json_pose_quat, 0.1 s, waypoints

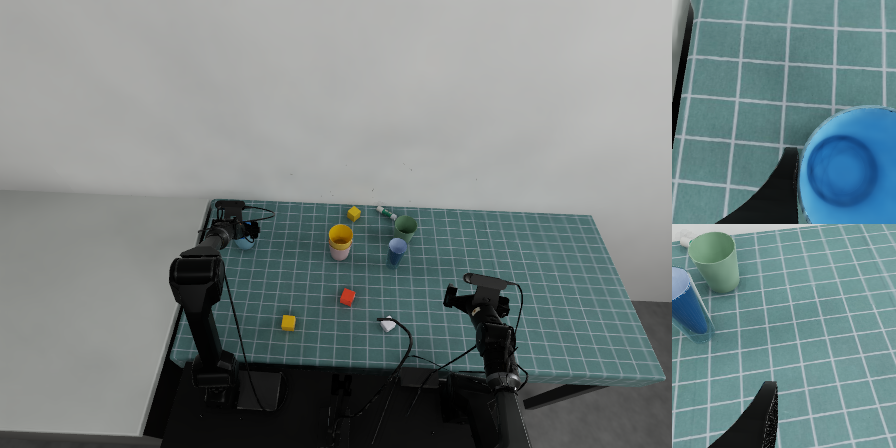R 230 -325 219, 76 -10 -65, -14 -99 0, 99. L 465 353 80, 55 5 -83, 8 -100 0, 77. Camera -184 27 1086, 57 1 -82, 6 -100 3
{"right": {"position": [0.230, -0.325, 0.219], "rotation": [0.027, 0.905, -0.063, 0.419], "gripper": 0.099}, "left": {"position": [0.465, 0.353, 0.080], "rotation": [0.013, -0.957, -0.037, -0.287], "gripper": 0.077}}

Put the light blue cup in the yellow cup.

{"right": {"position": [0.231, -0.326, 0.218], "rotation": [0.029, 0.908, -0.062, 0.414], "gripper": 0.100}, "left": {"position": [0.466, 0.343, 0.140], "gripper": 0.065}}
